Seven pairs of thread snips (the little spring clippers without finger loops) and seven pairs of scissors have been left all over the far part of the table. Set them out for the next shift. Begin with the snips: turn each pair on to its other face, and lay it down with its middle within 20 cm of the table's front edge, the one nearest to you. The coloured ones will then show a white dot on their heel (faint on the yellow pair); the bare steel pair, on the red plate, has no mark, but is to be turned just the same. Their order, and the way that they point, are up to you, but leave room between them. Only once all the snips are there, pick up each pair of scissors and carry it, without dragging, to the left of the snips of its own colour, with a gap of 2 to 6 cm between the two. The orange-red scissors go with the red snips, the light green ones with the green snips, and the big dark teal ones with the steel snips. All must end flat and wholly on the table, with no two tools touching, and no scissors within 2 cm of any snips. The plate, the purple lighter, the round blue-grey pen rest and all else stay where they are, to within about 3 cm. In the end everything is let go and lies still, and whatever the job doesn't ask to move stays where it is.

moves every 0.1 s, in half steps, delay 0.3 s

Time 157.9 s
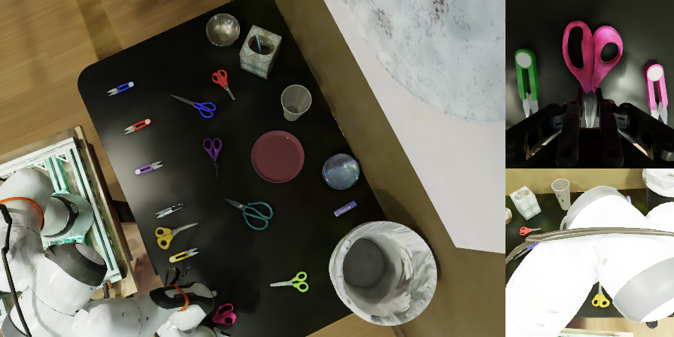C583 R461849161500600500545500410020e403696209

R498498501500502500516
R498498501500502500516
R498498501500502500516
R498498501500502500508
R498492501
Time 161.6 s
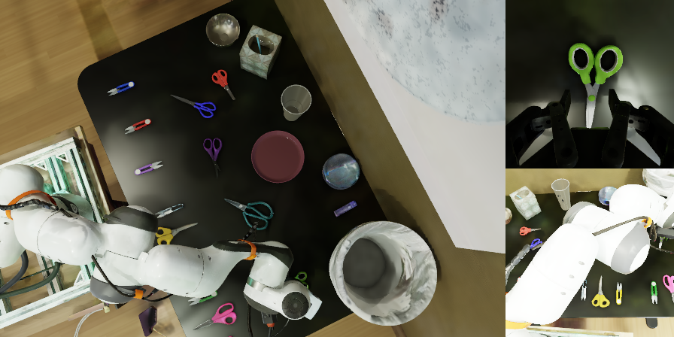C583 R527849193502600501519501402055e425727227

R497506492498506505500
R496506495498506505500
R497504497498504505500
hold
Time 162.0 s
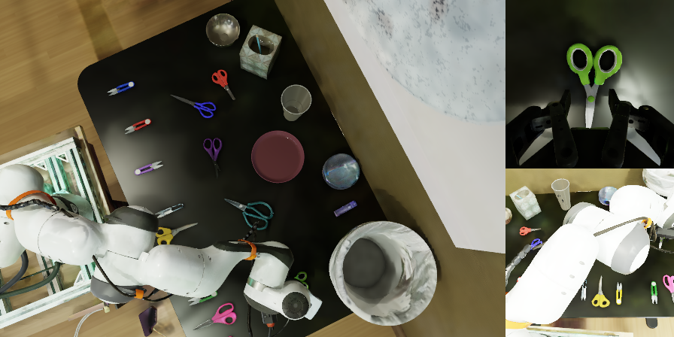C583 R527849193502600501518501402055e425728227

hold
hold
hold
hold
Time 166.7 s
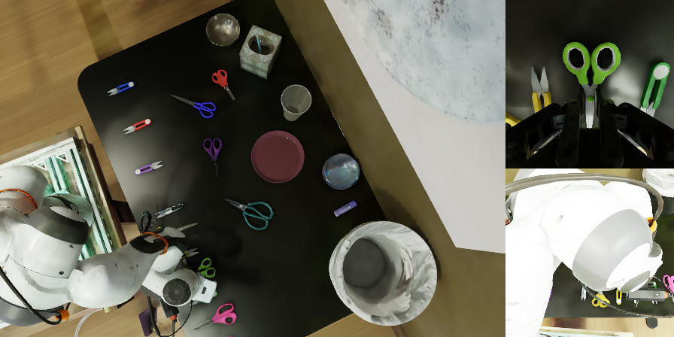C583 R447848201497600501540502408019e401684225

R513498487497496492490
R513498487498496494490
R508498491499496496490
R506498494
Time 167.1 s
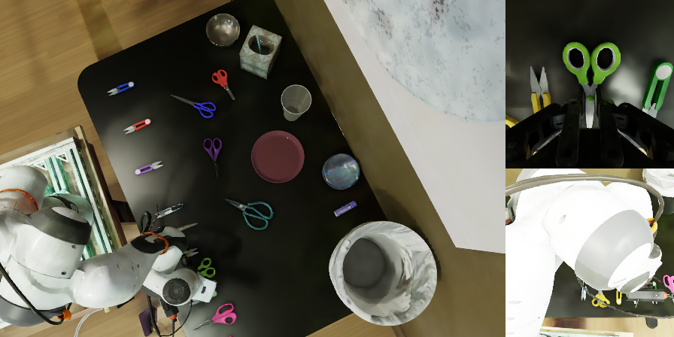C583 R447849201497600500540501408019e401685225

R505500496
hold
hold
hold
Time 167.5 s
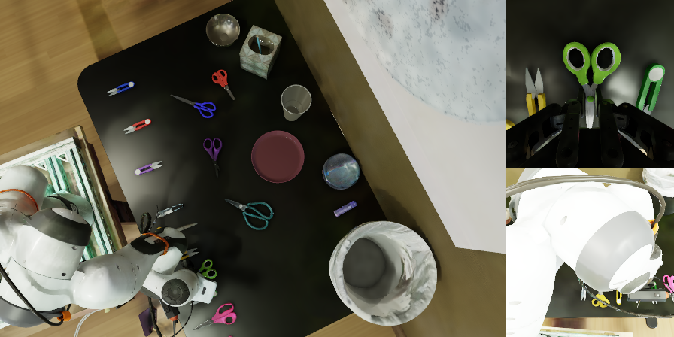C583 R448849200499600499541500409019e401685225

hold
R500500500502500499516
R498498501500500500516
R498498501500502500516
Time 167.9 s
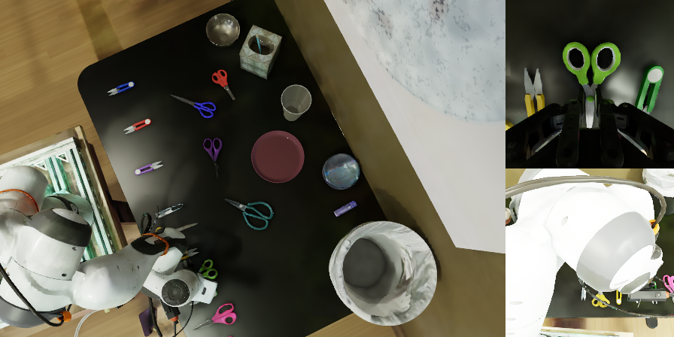C583 R448849200500600499542500409019e401685224

R498498501500502500507
R498492501
R498486501
R498466501
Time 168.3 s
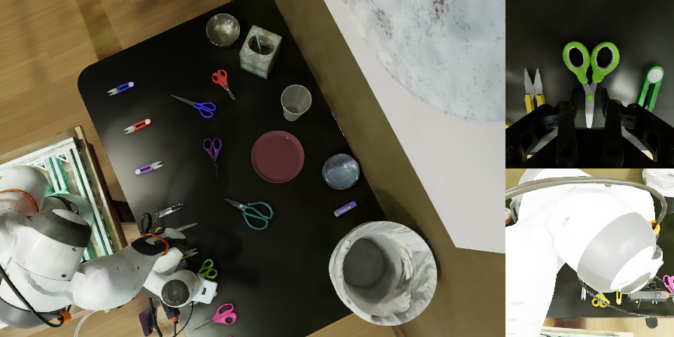C583 R448849200500600500542500409035e401685224

R498446501
R503426508500502500500
R500412519501506502500
R508412548501516504500
R515416575502528506500
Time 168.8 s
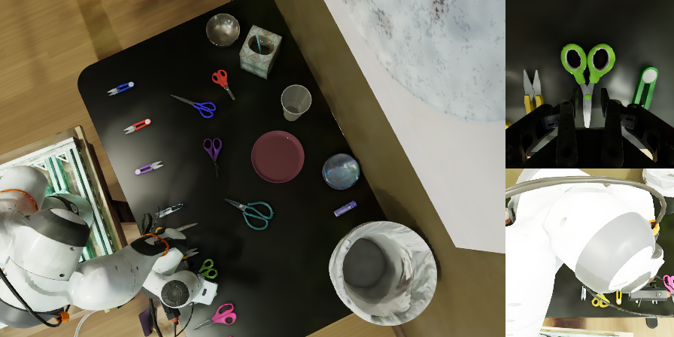C583 R450847199501600499541499409035e400684225

R537436614502544506519
R552456641502556506519
R564474656502564506516
R573484659502570506507
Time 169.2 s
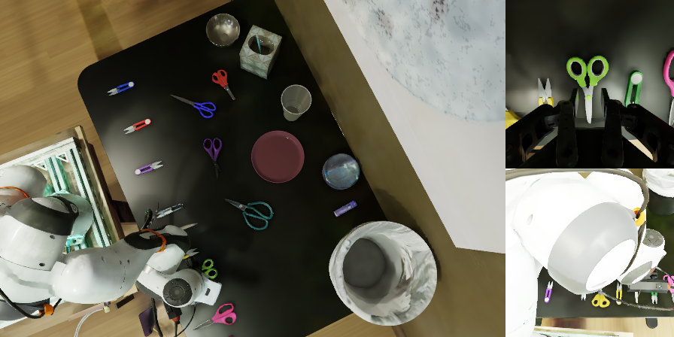C583 R455837203502600499535499406036e396679231

R580490654500572506500
R586496648500574506500
R584514636498572507500
R583530626498568507500
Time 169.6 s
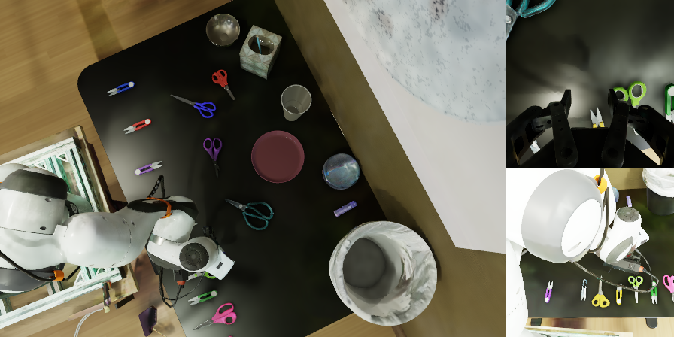C583 R466833227503600500506500400054e397677243

R567548598498558507500
R554558572496548508500
R534562539496534508500
R520560514496522508500
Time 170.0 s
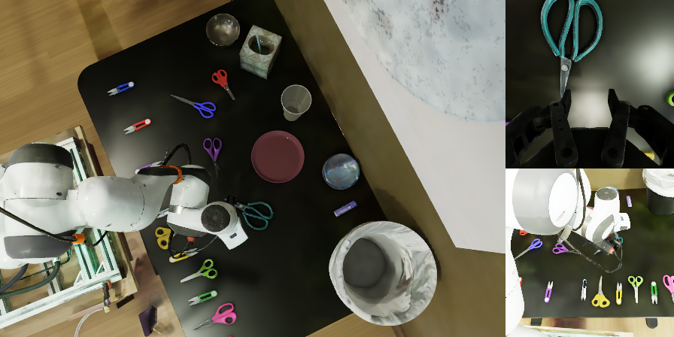C583 R479833250503600501474502404054e401681255

R509546501496514508500
R505534496498510505500
R503526497498510505500
R501522497497508503500
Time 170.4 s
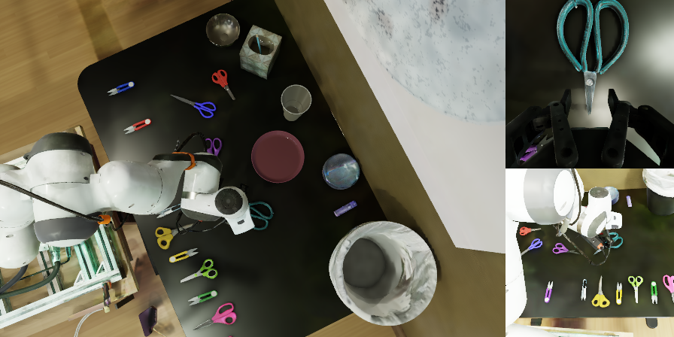C583 R485841258502600501461502408054e408688261

R501524497497508503500
R501526497499508503500
R502524499499506503500
R502524499498506501500
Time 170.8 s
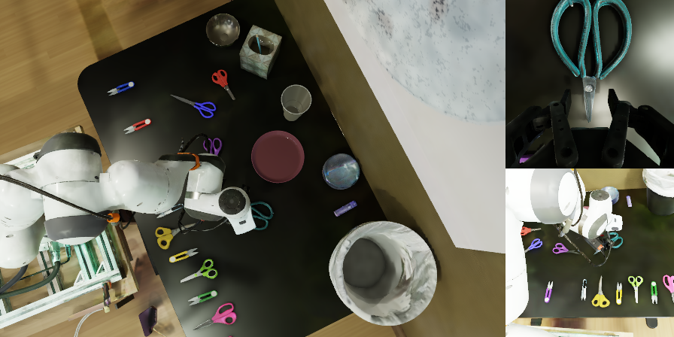C583 R485846258501600501459501409054e411692262

R502518499498506501500
R503514501498506501500
R503508501500506500500
R503504501500506500500
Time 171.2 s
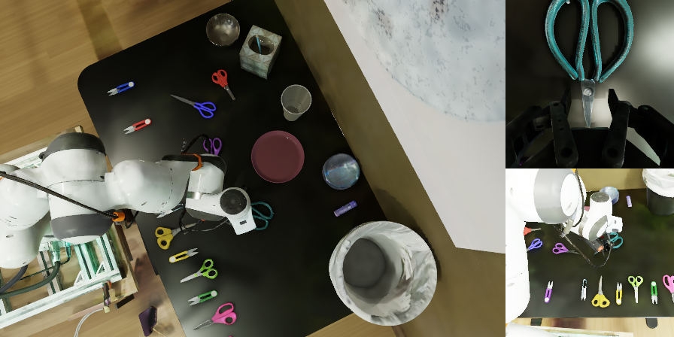C583 R485849258500600500459500409054e412694262

hold
hold
hold
hold
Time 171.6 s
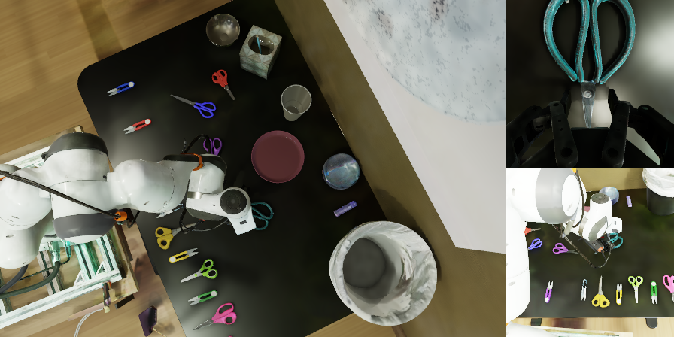C583 R485850258500600500459500409054e413694262

hold
hold
hold
hold
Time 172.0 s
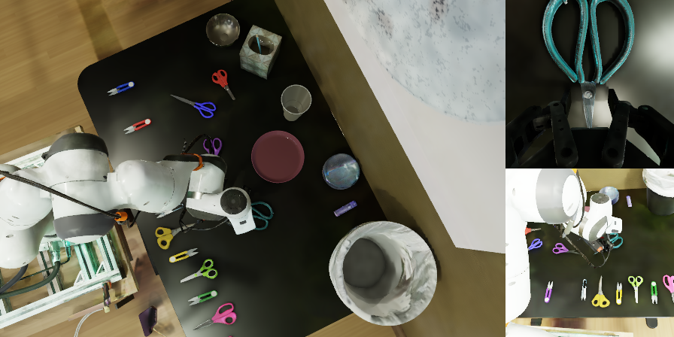C583 R485850258500600500457500410054e413695262

hold
R500502500
R500506500
R500506500498500501460
R499506498498500501460
R499504498498498501460
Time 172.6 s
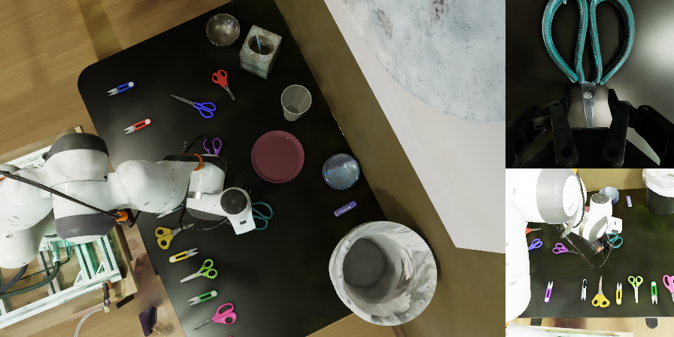C583 R485850258500600500456500410054e413695262

R499502498498498501460
R498504501498498501470
R496506501498498501480
R496506501498498501481
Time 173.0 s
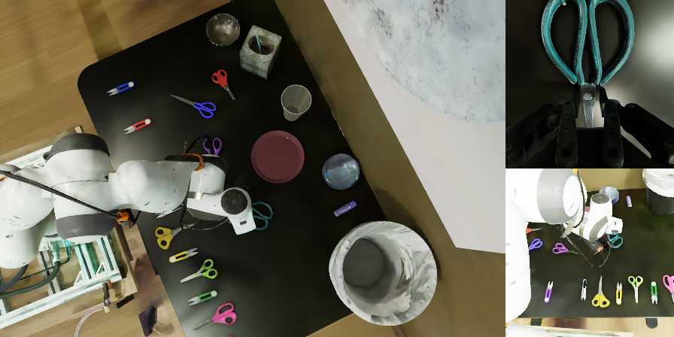C583 R485850258500600500456500410026e413695262

R496506501500498500481
R496506501500500500481
R496506501
R496498501
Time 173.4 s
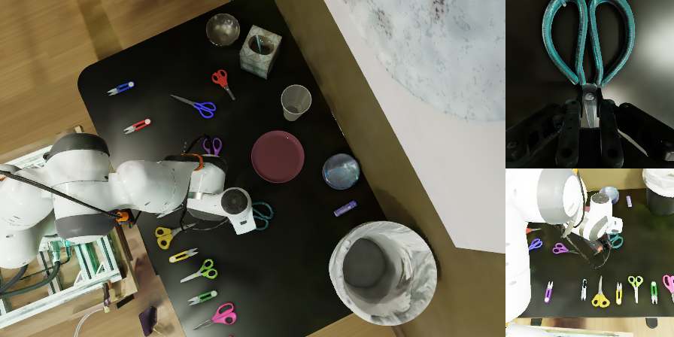C583 R486850258500600500456500410020e413695262

R496490501
R496470501
R496448501
R488428502500496500490
R480408505
R446406508501486502490
R413412513501478504490
R367430520501464504490
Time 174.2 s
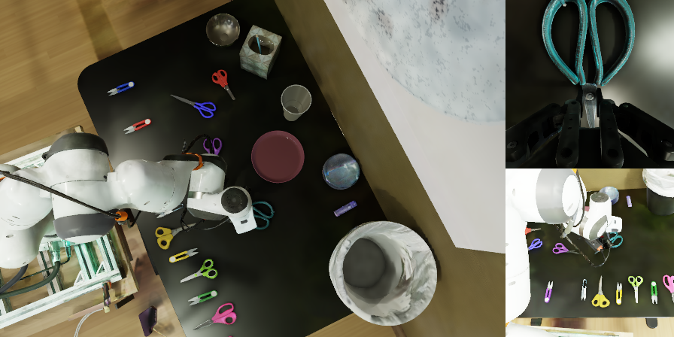C583 R486848258501600499458500409020e412694262

R336444526501450502490
R314454532502442499490
R303458536503436497490
R301456536503434497490
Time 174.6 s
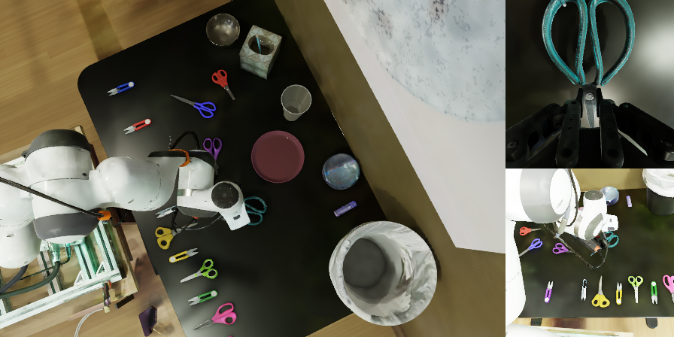C583 R477842261499600499468498405020e406686262

R302454534503434497490
R312462530504436494490
R322472529504438494490
R351486521504446494490
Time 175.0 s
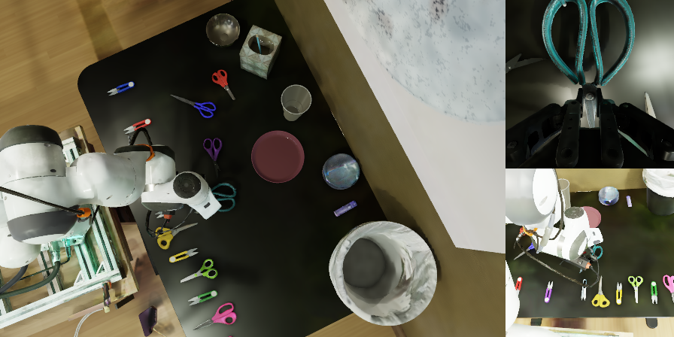C583 R449843267497600498497498400020e398679263

R381498515502454495490
R426504506502468495490
R460512501500478494490
R486514496500486494490
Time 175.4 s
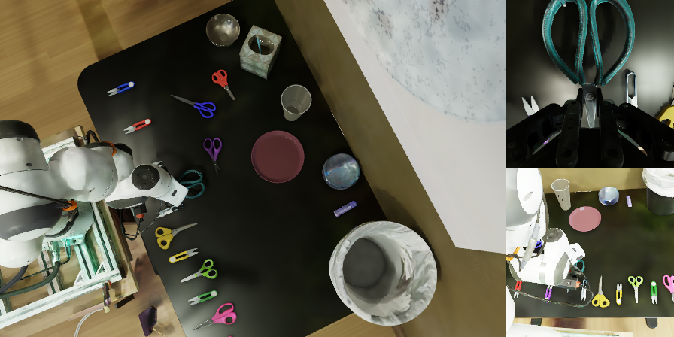C583 R423843273497600499526500403020e392675264

R500514494501490496490
R506510492501492496490
R510508492501494496490
R514506493501494496490
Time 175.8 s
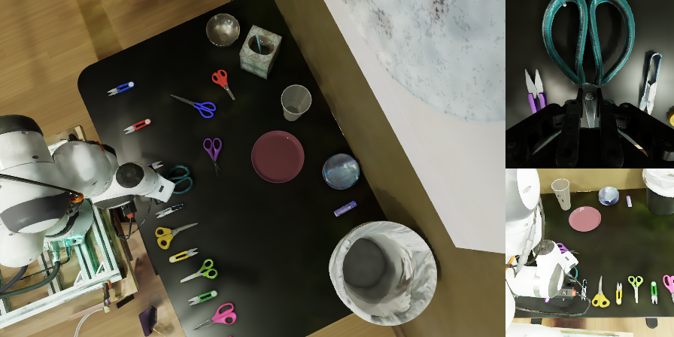C583 R415846275498600499535500406020e394677267

R514504493501496496490
R514502493501496496490
R514498493501496496490
R513496494501496496490
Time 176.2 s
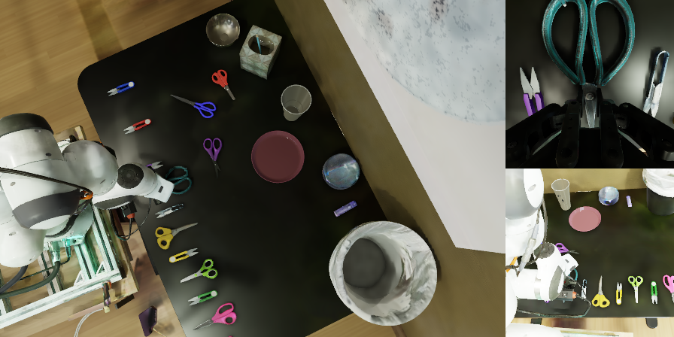C583 R414849275498600499535500406020e397680268

R513494494501496496490
R513494494
R513492494
R513492494
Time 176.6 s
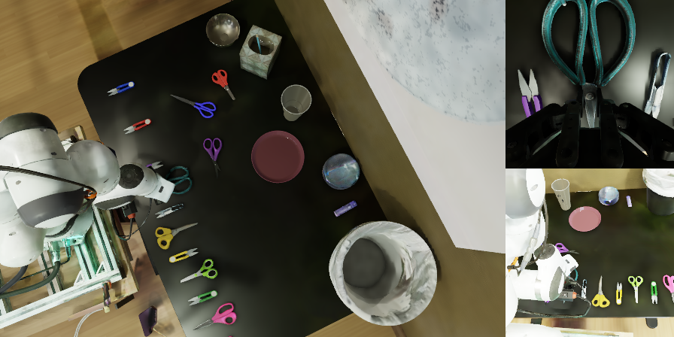C583 R414850275498600499535500406020e398681269

R512492492
R510492492
R506494492
R504494492
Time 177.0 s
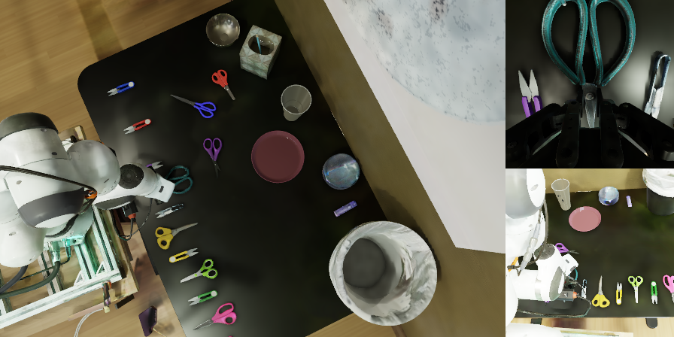C583 R415850275499600500536500407020e398681269

R502494495
R501494497
R499494498
R500494500
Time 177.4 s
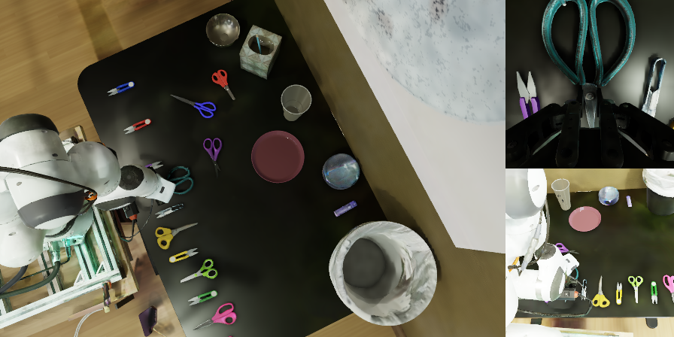C583 R416850274500600500537500407020e398681268

R498494501
R498496501
R498496501
R496496501
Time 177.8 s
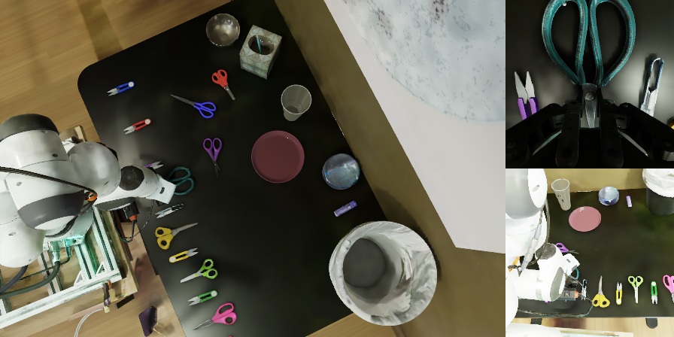C583 R416850274500600500537500407020e398681268

R496498501
R494498500
R494500502
R496500501
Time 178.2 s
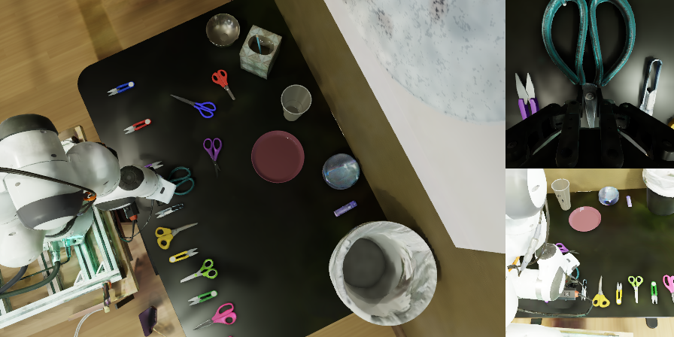C583 R416849274500600500537500407020e398681268

hold
hold
hold
R499500503500500500516
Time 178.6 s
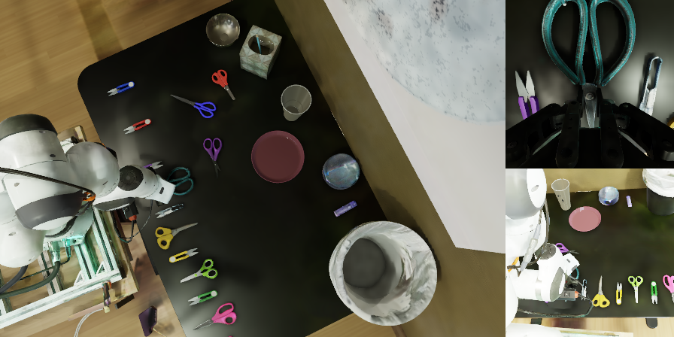C583 R416849273500600500537500407020e398680268

R499500503500500500516
R501500502500500500516
R500500500500500500508
R497494499
R497490499
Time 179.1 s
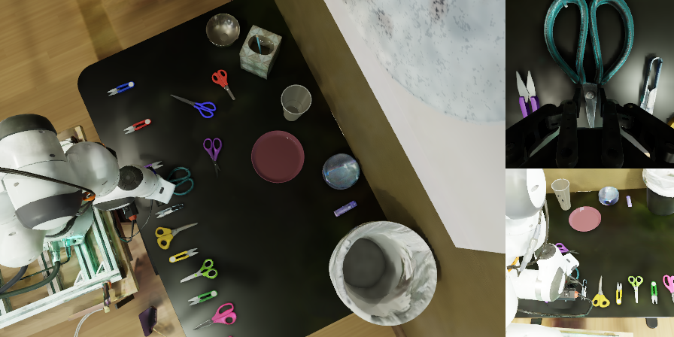C583 R416849274500600500537500407032e398680268

R497470499
R497452499
R503436503499494503500
R510424505499488503500
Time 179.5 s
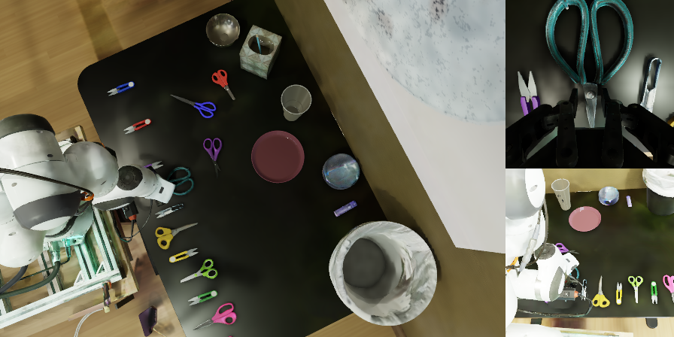C583 R416848274501600500537500407036e396679268

R537422517499466503500
R560426526499446503500
R596448546500416500518
R628468558498394501518
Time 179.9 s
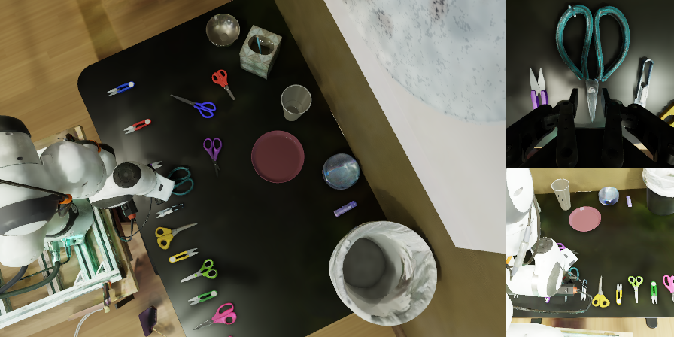C583 R417841275500600500541500409036e388673265

R651492565496378501515
R664510567497370503506
R664536565495372504500
R659560562496378506500
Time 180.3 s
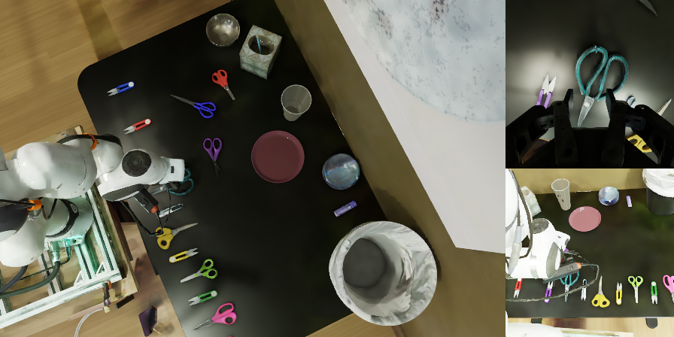C583 R429831284502600501575499434051e380668262

R631580548496400506500
R607592540498420505500
R573596522498448505500
R547592509498470505500
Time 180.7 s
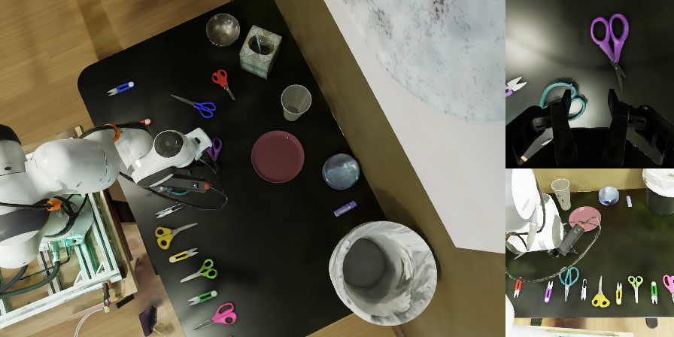C583 R450829295503600501600497493054e388672262

R530578500498484505500
R523562494499492503500
R522554490
R521550488
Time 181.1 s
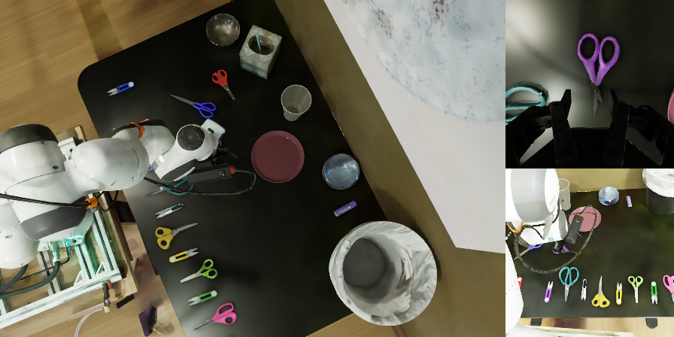C583 R459838300501600501598499519054e400681263

R520552489
R520554489
R520554491
R518552492
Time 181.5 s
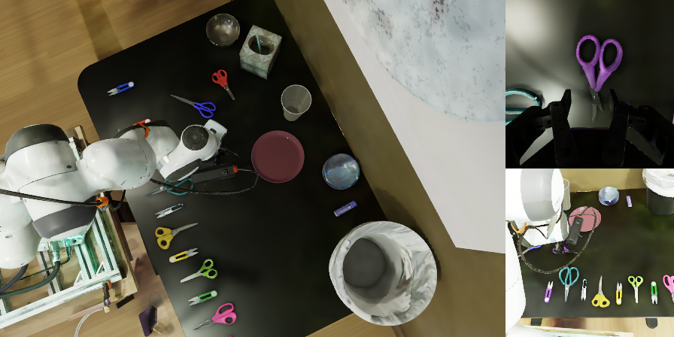C583 R459842300500600500598500521054e403684264

R519546494
R519542494
R517536494
R517534494
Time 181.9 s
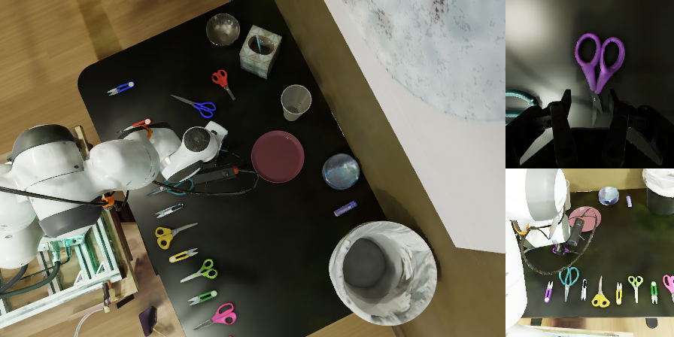C583 R460845300499600500598501521054e405686264

R516532492
R516532492
R513530494
R508524497
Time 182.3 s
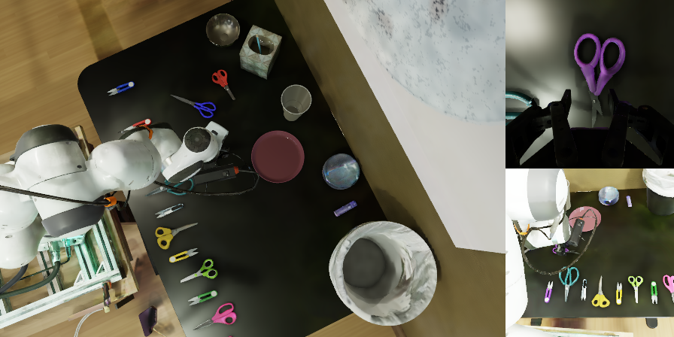C583 R460846300499600500598501521054e406687265

R504514501
R503502503
R501494502
R500492500
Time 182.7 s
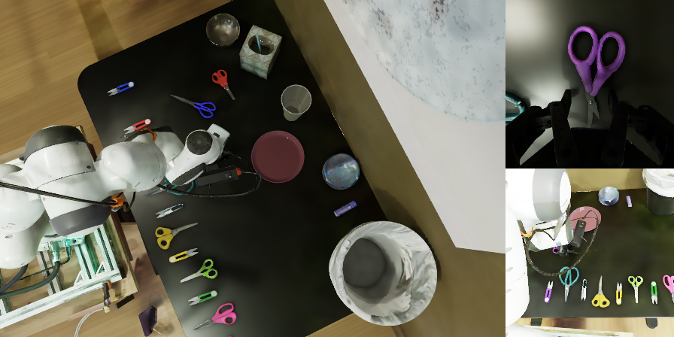C583 R462850298500600500597500523054e409690265

R497492499
R496492499
R496492499
R496492499
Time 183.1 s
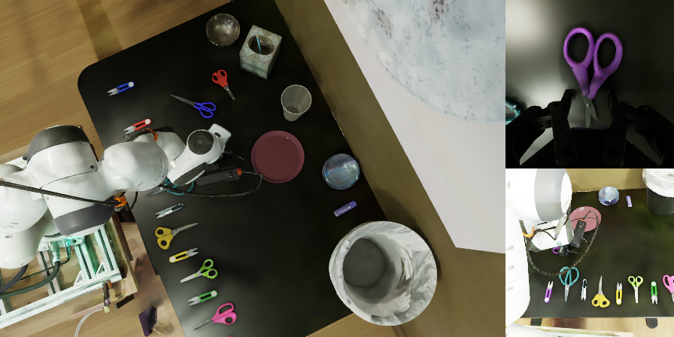C583 R462851299501600500598499522054e409691265

R495492498
R495494498
R495494498
R492496496
R492498496
R493498498
R495498498
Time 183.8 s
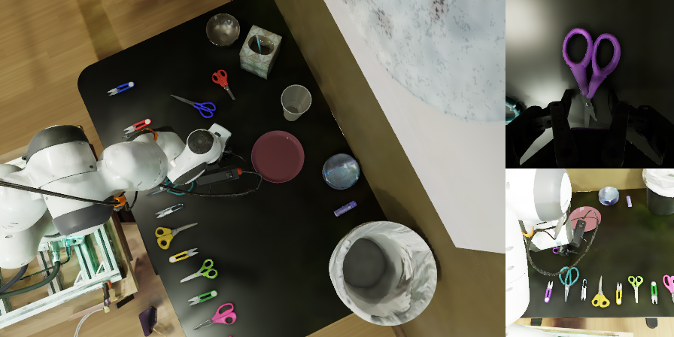C583 R463850299501600500598499522054e409691265

R497500499
hold
hold
hold
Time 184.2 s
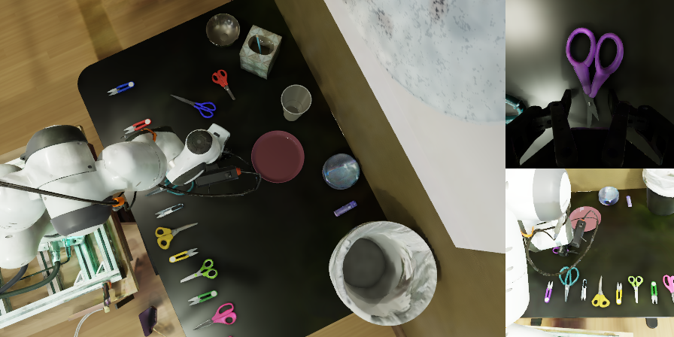C583 R462850299501600500598499522054e409690265

R502502499498500501460
R502502499498500501460
R502502499498500501460
R502502499498500501460
R502502499500500500470
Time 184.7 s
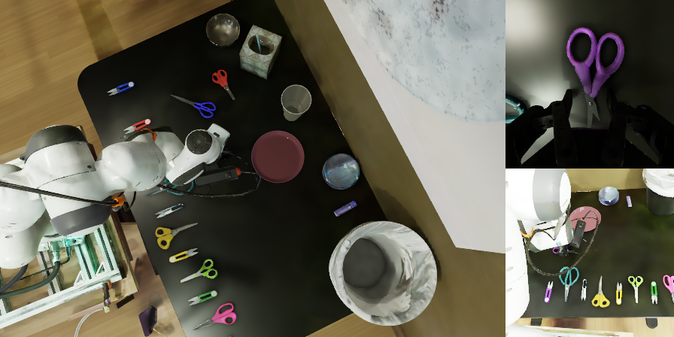C583 R462850299501600500598499522046e409690265

R502502499500498500478
R502502499500498500478
R502502499500500500478
hold
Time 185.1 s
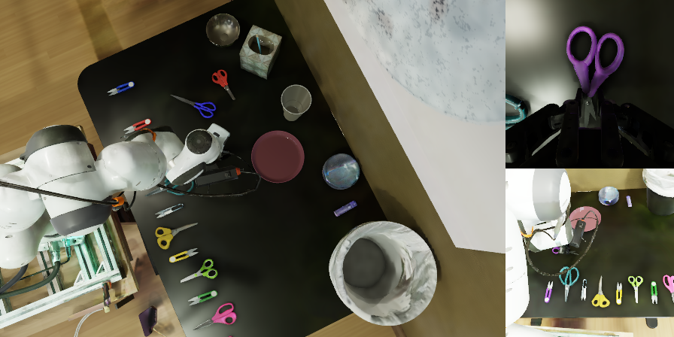C583 R462850299500600500598500522023e409690265

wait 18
R501496502
R501488502
R501468502
R498450501
R490430501501504502490
R479414501501508502490
R446420504501528502490
R413432504500544500490
